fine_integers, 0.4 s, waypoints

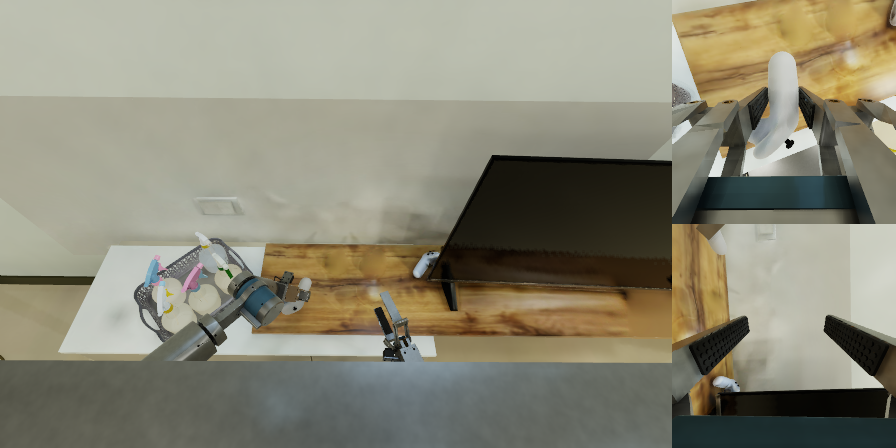R 377 -114 268, 94 34 2, -1 -4 100, 92. L 458 104 118, 34 -24 -91, -31 -94 13, 39. Base. Camera 53 0 1040, 59 0 -81, 0 -100 0
37747,-11442,26825,10361,14346,14997,9233,45751,10428,11765,28639,-4128,5681,3878,0,0,0

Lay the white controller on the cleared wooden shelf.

37732,-11452,26762,10475,14334,14985,9340,46330,7750,7478,28467,-5126,5610,3280,-2,5,-1
